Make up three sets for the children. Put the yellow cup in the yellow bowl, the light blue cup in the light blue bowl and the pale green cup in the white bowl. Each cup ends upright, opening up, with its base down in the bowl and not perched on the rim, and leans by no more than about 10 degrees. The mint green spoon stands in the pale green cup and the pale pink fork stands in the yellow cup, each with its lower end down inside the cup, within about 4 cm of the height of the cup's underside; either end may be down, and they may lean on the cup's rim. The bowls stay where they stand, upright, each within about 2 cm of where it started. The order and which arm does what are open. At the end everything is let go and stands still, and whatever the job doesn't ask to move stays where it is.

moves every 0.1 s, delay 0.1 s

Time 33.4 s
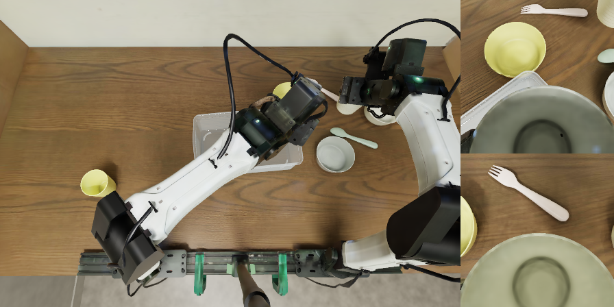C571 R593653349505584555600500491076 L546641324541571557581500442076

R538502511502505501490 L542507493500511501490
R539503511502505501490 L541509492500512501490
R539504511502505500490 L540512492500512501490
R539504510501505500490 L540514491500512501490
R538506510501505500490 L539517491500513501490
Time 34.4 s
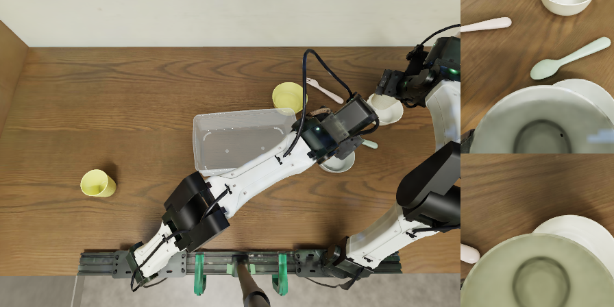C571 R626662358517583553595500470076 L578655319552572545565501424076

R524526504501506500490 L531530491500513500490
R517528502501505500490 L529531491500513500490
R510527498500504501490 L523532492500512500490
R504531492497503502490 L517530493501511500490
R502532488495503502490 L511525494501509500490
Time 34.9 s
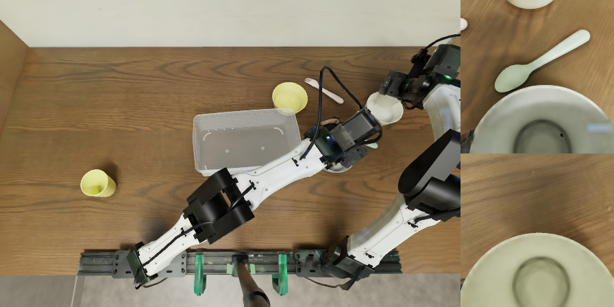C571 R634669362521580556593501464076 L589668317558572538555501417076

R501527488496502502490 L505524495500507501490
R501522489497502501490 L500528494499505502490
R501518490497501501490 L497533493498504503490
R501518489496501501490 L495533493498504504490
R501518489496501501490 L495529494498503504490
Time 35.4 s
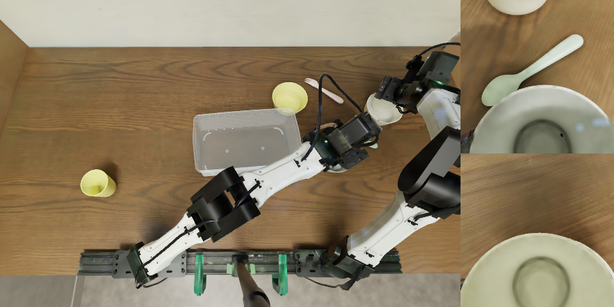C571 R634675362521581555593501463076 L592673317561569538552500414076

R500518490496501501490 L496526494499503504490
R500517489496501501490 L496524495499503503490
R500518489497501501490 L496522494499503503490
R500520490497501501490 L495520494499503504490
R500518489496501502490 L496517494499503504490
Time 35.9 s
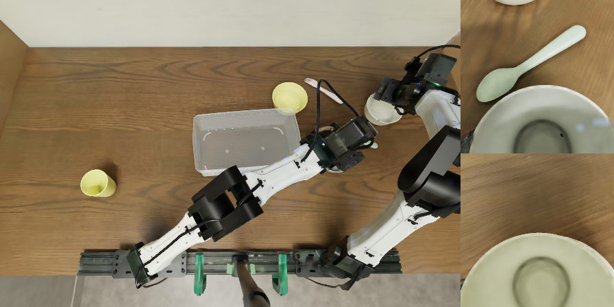C571 R634676362521581555593501463076 L592676317561570537552500414076

R500516489496501502490 L496516495499503504490
R500514490497501502490 L496516495499503503490
R500512490497501501490 L496515495499503503490
R500513489497501502490 L497513495499503503490
R500513489497501502490 L498508497
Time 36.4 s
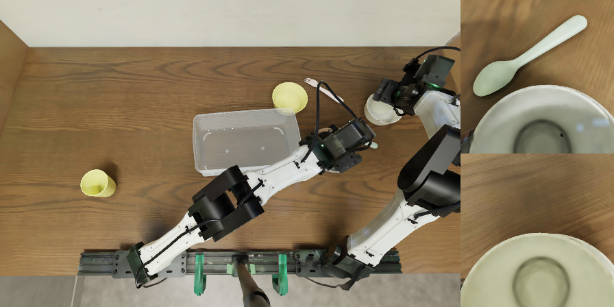C571 R634678362521581555593501463076 L591679317560571536550501414076

R500509491497501501490 L499503498
R500504496 L499502498
R500503497 L499502498
R500503497 L499502498
R500503497 L499502499
R500503497 L499502499
R500502497 L499502499
R500503497 L499502499
R500502497 L499502499
R500502497 L499502499
R500502497 L499502499
R500502498 L499502499
R500501498499500500517 L499501499499500500517
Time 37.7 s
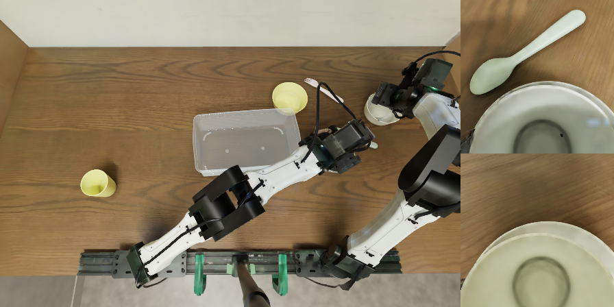C571 R634680360521582553593501462076 L591680316560571536549502413076

R500501498499500500517 L499500499499500500517
R500500498499500500515 L499499499499500500515
R501489506503499499500 L503489503
R499476505504499499500 L500476503501498500500
R498465502504499499500 L495465501500498502500
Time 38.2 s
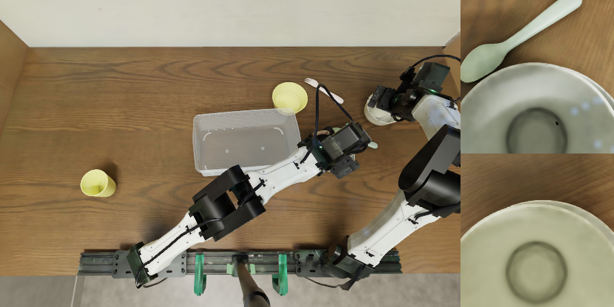C571 R634683357520585549592500461092 L589684314558575532548500412091

R496451500505497499500 L497445502502496500500
R497434501509496498500 L502425505504494496500
R499435508512496496500 L507428508506494493500
R493436506513493496500 L502423509509491489500
R483443499512490498500 L493420508510487489500
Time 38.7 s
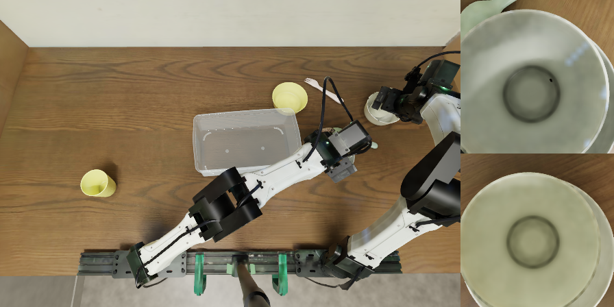C571 R633676352519587546592500461092 L584681310548584526548499413091

R483454499510491499500 L492429508509487491500
R475460497509489500500 L484435507508485492500
R467465495509488501500 L474445504507484493500
R457469493509486501500 L463452503507482494500
R452468496510485501500 L462449504509481492500
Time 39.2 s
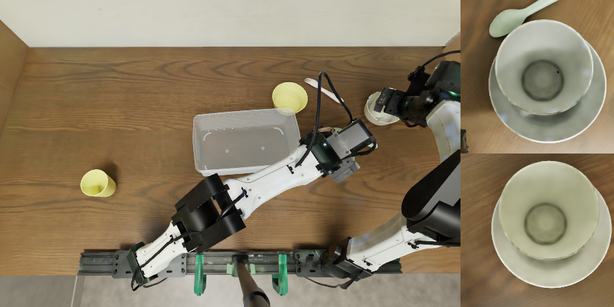C571 R627669345516585550595501468092 L577669308546582534558501419091

R447470501511484501500 L461450505510480491500
R446473502511484501500 L460455505509479492500
R447476501511485502500 L458460505508479492500
R447477501511485502500 L459463506508479492500
R448476501511485502500 L458464505509480492500
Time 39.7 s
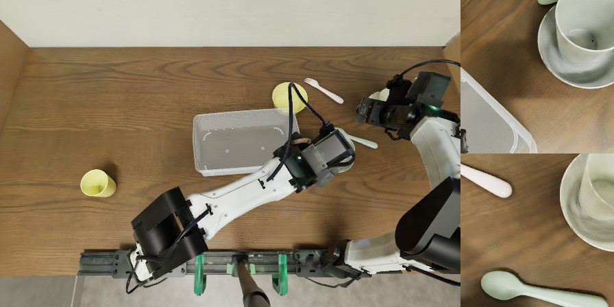C571 R609667339507584555598504482092 L559664304539580544572503431091

R447476500511485502500 L458464506509479492500
R447476500511486502500 L457465506509479492500
R447477499510486503500 L457466507509479492500
R448478498510486503500 L457467507509479493500
R448478498510487504500 L457468507509479493500
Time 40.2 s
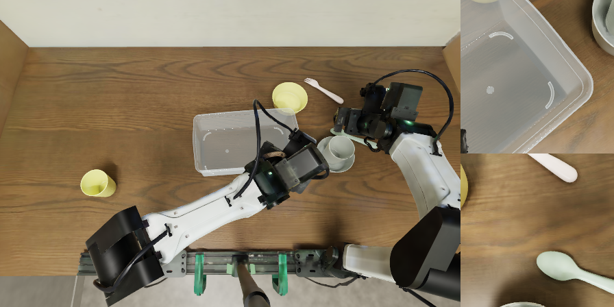C571 R591666335497581558600505497092 L542662301531579553584504445091

R447478497510487504500 L455470506509479493500
R447478497510487505500 L453471505508479494500
R447479496510488505500 L453472505508479494500
R447479496509488505500 L453473507509478494500
R447479495509488505500 L452474507509478494500
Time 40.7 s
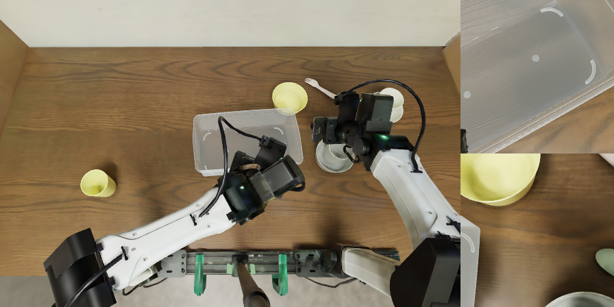C571 R573666330487579560599507513092 L525660297521578559592505461091

R449479495509489505500 L451475506509478494500
R450480494509489505500 L452475506509478494500
R451480494508489505500 L452476505509478494500
R451480493508490505500 L452477505509478494500
R451480493508490505500 L452478504509478494500
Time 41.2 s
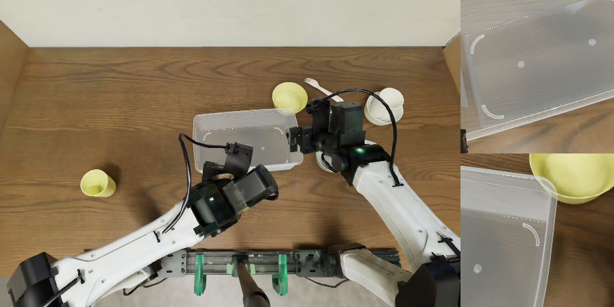C571 R554666325475576560595510528092 L506659294508577563598506480091

R451480492508490505500 L453478503509479495500
R452480492508490505500 L453478502509479495500
R452480492508491505500 L453479502510479495500
R451479492508491505500 L453479502510479495500
R451480491508491505500 L453480501510479496500
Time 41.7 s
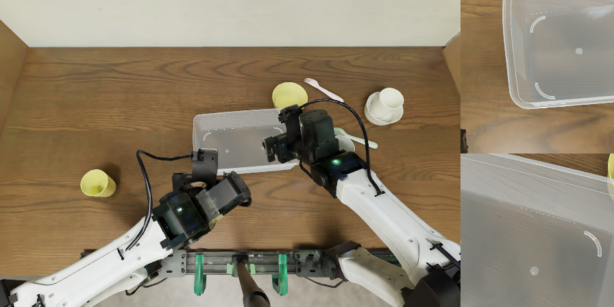C571 R536665320465573559590510542092 L488658290495577564600506500091

R452481491507491505500 L453480500510480496500
R452483491506491505500 L453481499510480496500
R452485491505490505500 L452481498510480496500
R450486491505490505500 L453482498510481497500
R449484492505490505500 L453482497510481498500
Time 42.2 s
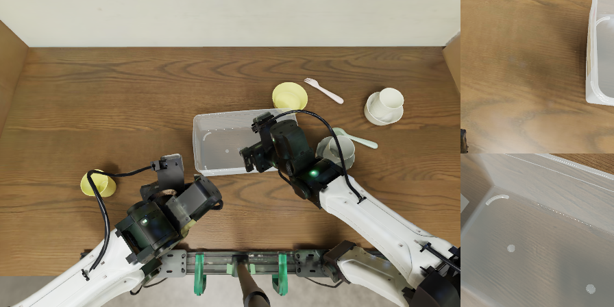C571 R519664314456570556583509554092 L470657286483576562598505521091

R447481493506490506500 L453483496509481499500
R446477495507490507500 L452483496509482499500
R444473496508490508500 L452484495509482500500
R443472496507490508500 L452485493508484501500
R457473499506493507500 L468486496506490502500
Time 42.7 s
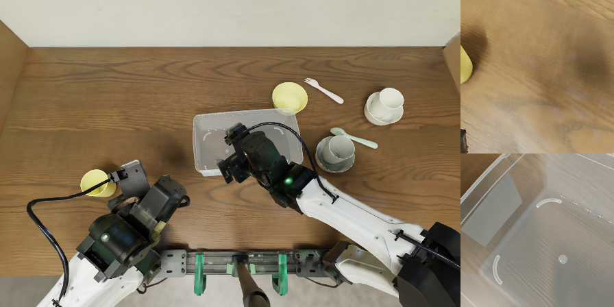C571 R503667308448568551575508566092 L452656282470574560590502544091

R456473499506493508500 L469487494504491502500
R452473497506492508500 L464487493504490502500
R457474498506493508500 L471488494504492502500
R455474496505492508500 L471488494504494503500
R451474495506491508500 L466488493504492503500
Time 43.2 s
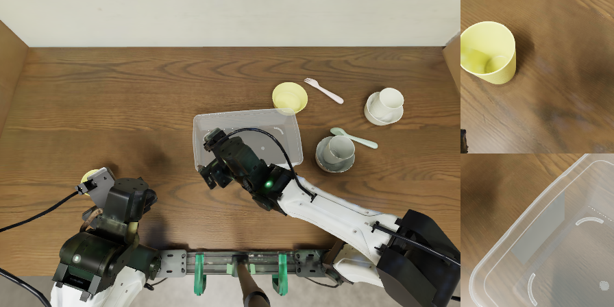C571 R492667305443567548569508572092 L439655278461573555582500558091

R456474496505492508500 L472488494504494503500
R455475494505492507500 L473488494502496503500
R451475494506491508500 L468488493502495503500
R456475495506492508500 L474487494503496504500
R454477493505491507500 L475488494502498504500
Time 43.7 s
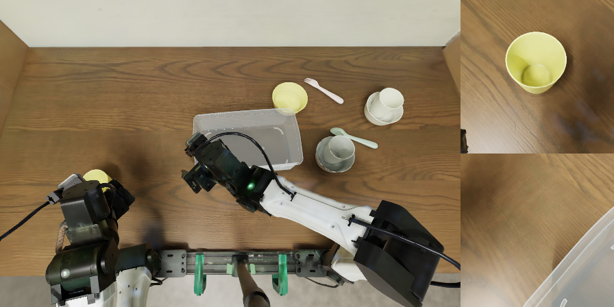C571 R480667302438565544562508578092 L425655274452573548571500571091

R450476492506490507500 L469487494503496504500
R441476489506488508500 L460487490503492504500
R440478486506487508500 L460489491501493504500
R440480486506486508500 L461490492500494503500
R440480485506486508500 L459489491500493504500
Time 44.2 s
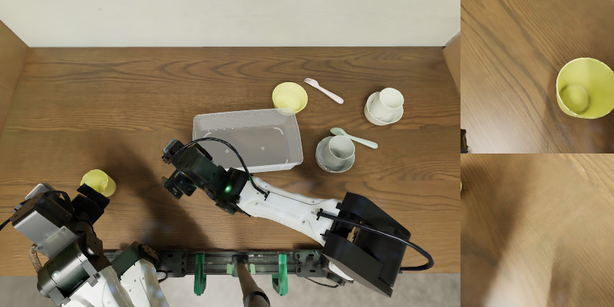C571 R465668299433563539554506584092 L411654269445573541559499580091

R440480484506486508500 L458486490501491505500
R439480482505485509500 L456483489502490506500
R439480481505485509500 L458480489502490506500
R439481480505484509500 L459477489501490506500
R439482479505484509500 L461473491502490508500
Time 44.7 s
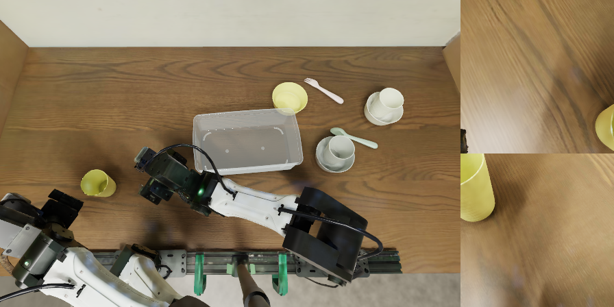C571 R448671295427560533544504590092 L396658265443576532547499588091

R439481478504484509500 L461470492502490509500
R453479482503487508500 L471470494502493509500
R457479482503488508500 L474469494502494510500
R459480483503488507500 L476469494502494510500
R457482482503488507500 L476470495502494510500
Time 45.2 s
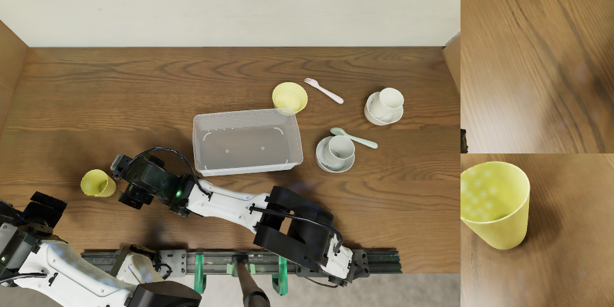C571 R434672291422557526533502594092 L388659262442577527541499591091

R466483482502489506500 L479470496502495509500
R469482482502490506500 L482471496502495509500
R470480484502491506500 L483470496502495509500
R470479484502491507500 L483470496502495510500
R472481483502491507500 L483470496502495510500
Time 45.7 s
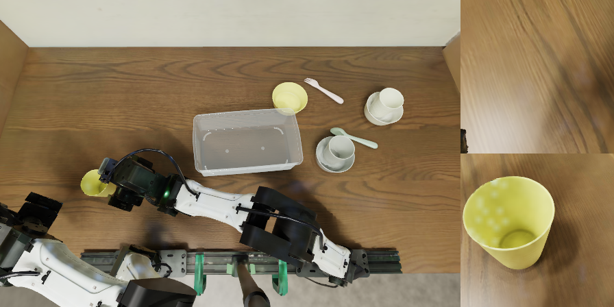C571 R427673289421556522528501596092 L386659262442577526539499592091

R473481484502491506500 L483470496501495510500
R474481485501492506500 L483471495501495509500
R474480485501492506500 L483471495501495509500
R474480484501492507500 L483470495502495509500
R477481484501492507500 L483470495502495510500
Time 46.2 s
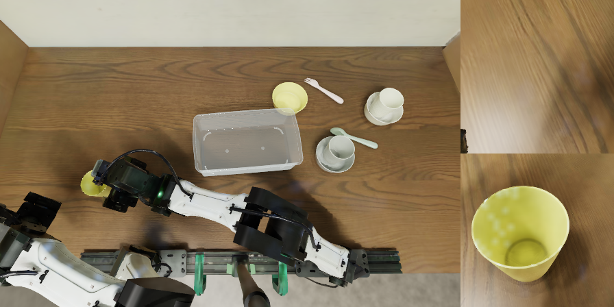C571 R423674288420556520525500597092 L385659262442577525539499592091

R480481485501493506500 L484470496501495510500
R482480486501493506500 L485471496501496509500
R482478487501494506500 L485471496501496509500
R482478487501494506500 L488476496501496508500
R482479487501494506500 L492486496500497505500
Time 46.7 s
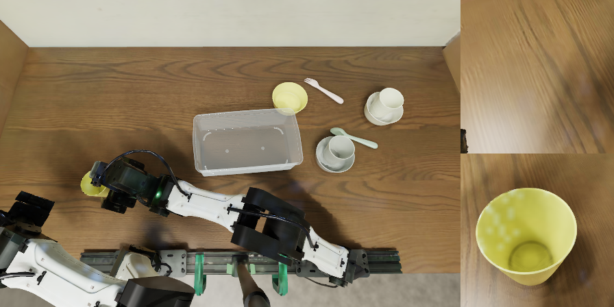C571 R421674288419556519523500597092 L383654262438574525537500593091

R486482488501495505500 L497493497500498503500
R492490493501497503500 L498495498
R496496498 L499496500
R498498501 L500497500
R499499502 L500498500
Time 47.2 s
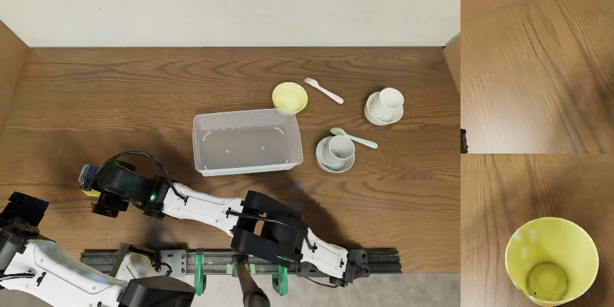C571 R417670284416552515518500598092 L381652261435572524535501593091

R500499502
R500499502
R500499501
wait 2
R494506504
R488513507
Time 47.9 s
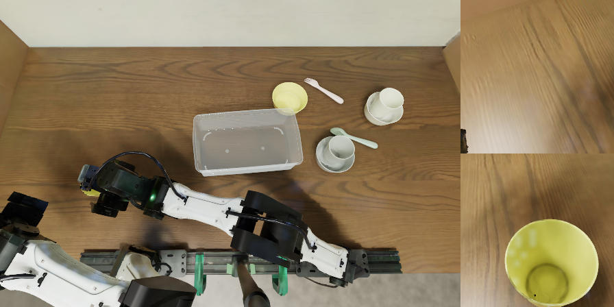C571 R417669284416551515518500598092 L381651261434572524535501594091

R483521508
R483524508
R485521507
R492512506
R494508505
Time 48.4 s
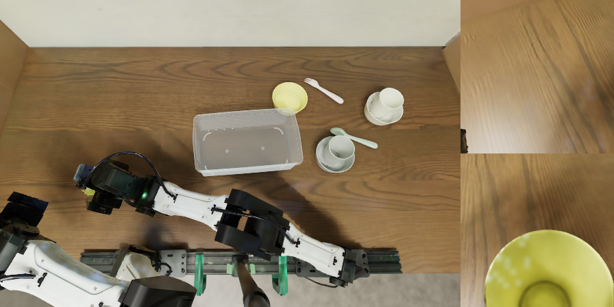C571 R410677287415551515518500598092 L381651261434571524535501594091

R494507504
R494509504
R496512504
R497512503
R496510503
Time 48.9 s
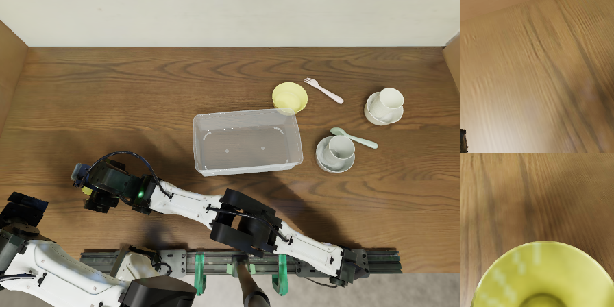C571 R406679288415550516518500598092 L381651261434571524535501594091

R496509504
R497509504
R500508502
R501506501
R502504502
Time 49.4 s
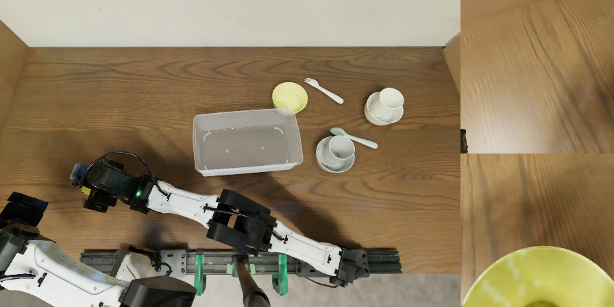C571 R404681289415550516518500598092 L381651261434571524535501594091

R502503502
R502504502
R502505501
R502504501
R501502501
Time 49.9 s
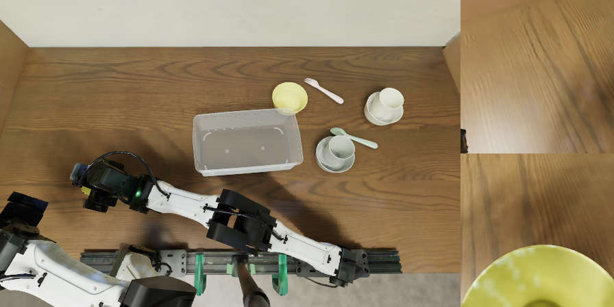C571 R404682289415551515518500598092 L381651261434571524535501594091

R501502500
hold
hold
hold
R501500501500500500460
R501500501500500500460
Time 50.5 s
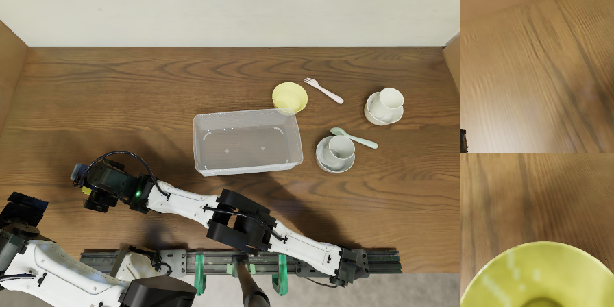C571 R405682289416552515518500598084 L381651261434571524535501594091

R500500500500500500460
R500499500500500500460
R500498500500500500460
R500497500
R501485500
R502474501
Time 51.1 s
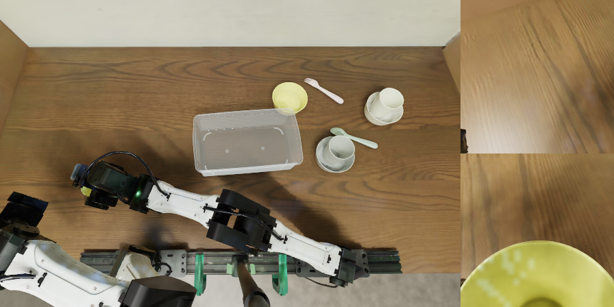C571 R405682289416552515518500598076 L381651261434571524535501594091

R510465507
R518457513
R527452520501500504490
R533447525501501505490
R535446527501501506490
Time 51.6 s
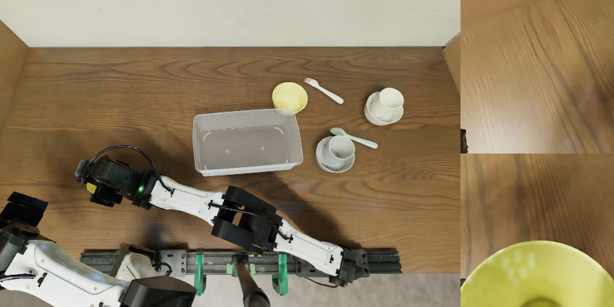C571 R411680291418556515518501598076 L381651261434571524535501594091

R535448524501500506490
R534452521501499505490
R534455519501498505490
R535456519502498505490
R536456518502498505490
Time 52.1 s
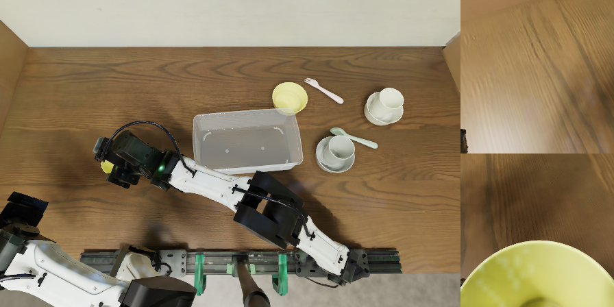C571 R424670302418555517521501598076 L381651261434571524535501594091

R536455519502498505490
R536456518502498505490
R538458517501498504490
R539461516501498503490
R539462516501498503490
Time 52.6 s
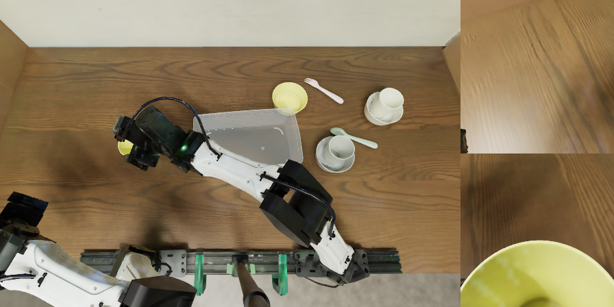C571 R438662312418554518522501598076 L381651261434571524535501594091

R538463516502498504490
R538464515502498504490
R539465514501497504490
R540467514501497503490
R540467514502497504490
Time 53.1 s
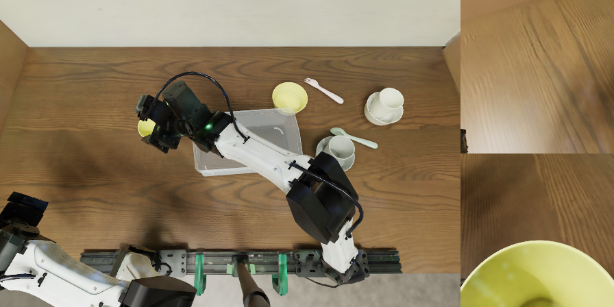C571 R452655322418554519523502597076 L381651261434571524535501594091

R540469514502497504490
R540470512502497504490
R540472512502497503490
R540473512502497503490
R539474512502497504490
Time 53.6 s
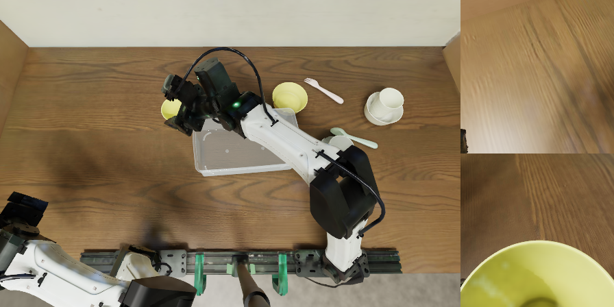C571 R468651332418555519524503597076 L381651261434571524535501594091

R539473513503497505490
R538472513504497505490
R538472513504497505490
R538473513505497505490
R537472514505497505490
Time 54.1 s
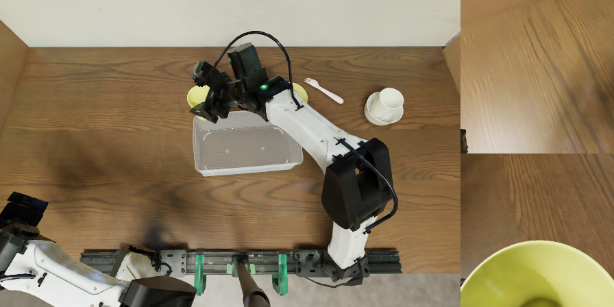C571 R484652341419555519526505596076 L381651261434571524535501594091

R536473515506496505490
R535473516506496505490
R534478516506496505490
R534486516505496505490
R535494515504496504490
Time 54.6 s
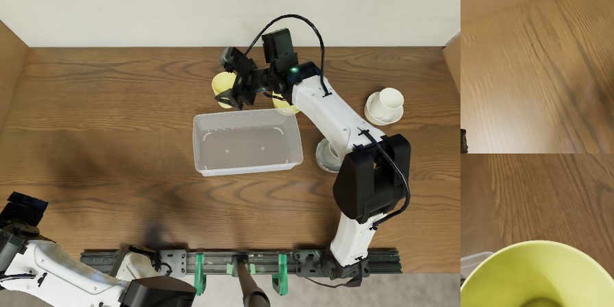C571 R501649350418554521527503596076 L381651261434571524535501594091

R535500515503497504490
R535503515502497503490
R535502514502497503490
R535502513503497504490
R536502512504497504490
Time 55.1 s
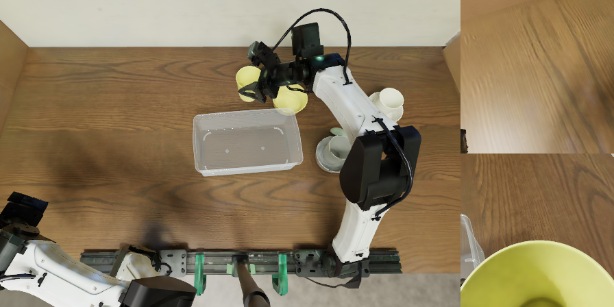C571 R517653357418554521527504596076 L381651261434571524535501594091

R536503511503496504490
R535504510503496503490
R535506509504497504490
R535507508505497504490
R534509507504497504490
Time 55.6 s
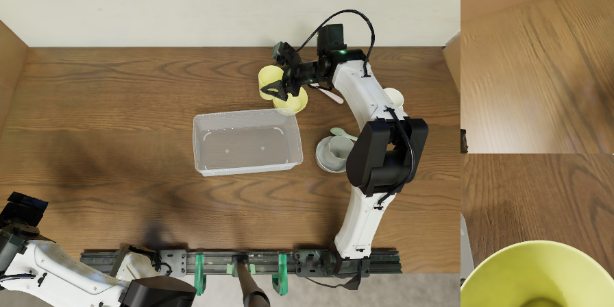C571 R533659362418553521528504596076 L381651261434571524535501594091

R533511508504497503490
R531515508504497503490
R530517508504498504490
R519509505504498504490
R512510503504498504490
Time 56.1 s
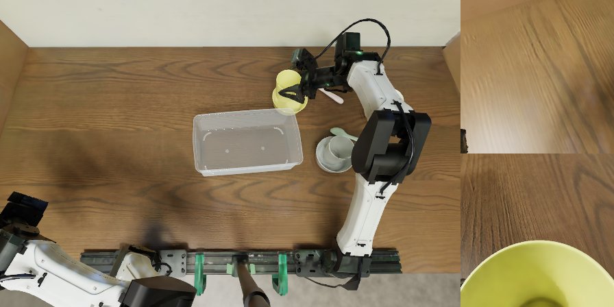C571 R547669365418553521528504596076 L381651261434571524535501594091

R506510502504498504490
R506513502503498504490
R506511500501499504490
R504511498500499504490
R501509498500499504490
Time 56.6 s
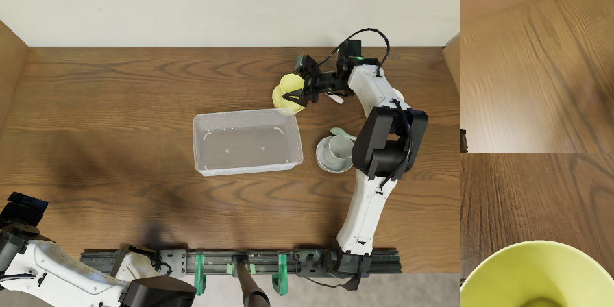C571 R551675366418553522526501596076 L381651261434571524535501594091

R499509497500499504490
R499511496499500504490
R499512494498500504490
R499512493497500504490
R499512493497499504490
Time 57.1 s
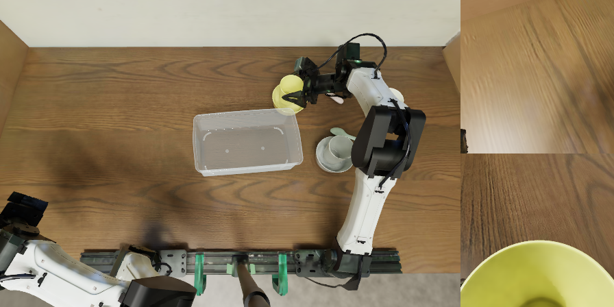C571 R551678367418552523526498597076 L381651261434571524535501594091

R499512493497499504490
R499510494497500504490
R499506494498500504490
R499503494498500504490
R499503493497500504490
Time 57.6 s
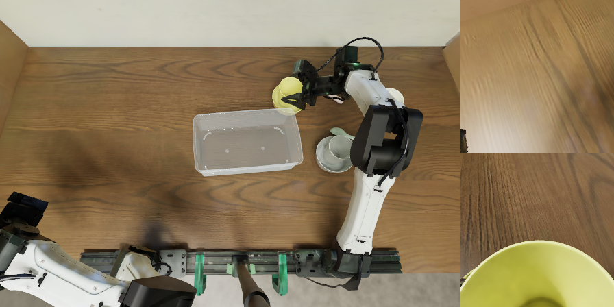C571 R551680367418552523526499597076 L381651261434571524535501594091

R499503493497500504490
R499503493497500504490
R500503494497500503490
R500503495
R500503497
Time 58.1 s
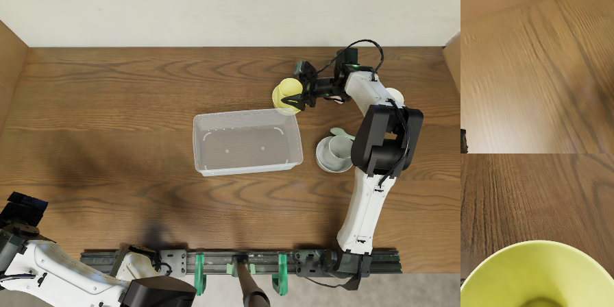C571 R551680366416549522525500597076 L381651261434571524535501594091

R500503498
R501503498
R500503499
R500503499
R501503499
R500503499
R501503500
R501502499499501498517
R501502500500501498517
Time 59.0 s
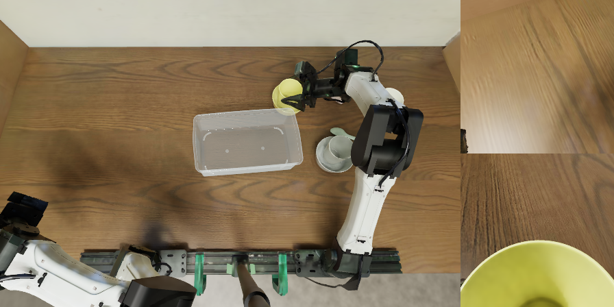C571 R551680366415548522525501597077 L381651261434571524535501594091

R501500499499500498515
R499489504
R503476506505499501500
R509465507507499502500
R516455507508500500500
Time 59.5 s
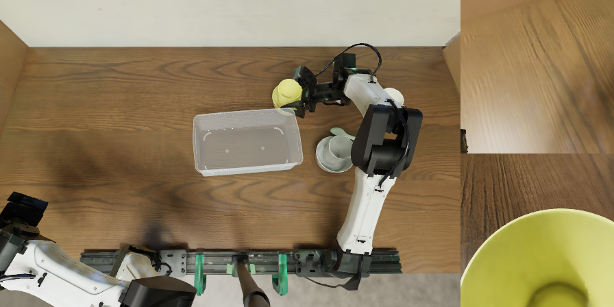C571 R551684362417553518527510596092 L381651261434571524535501594091

R522445510511501499500
R530450511512504494500
R536454511513506490500
R541463511511507487479
R543474508508508486479
